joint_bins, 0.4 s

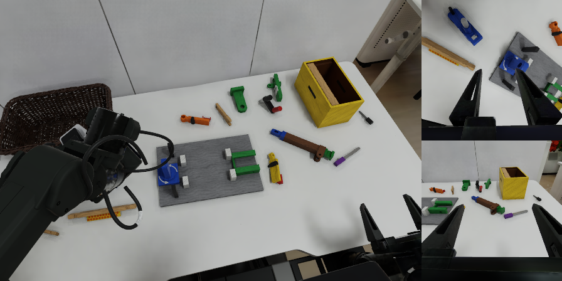R joints 0 3 -6 4 -1 2, 113 -335 158, 100 -3 5, -3 -100 -2, 92. L joints -33 104 -95 61 14 -63, 300 180 176, 47 1 -88, 48 -84 24, 44. Camera 43 44 671, 49 -11 -86, -22 -98 0

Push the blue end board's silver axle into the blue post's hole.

128 128 128 128 128 128 255 156 174 115 139 116 74 123
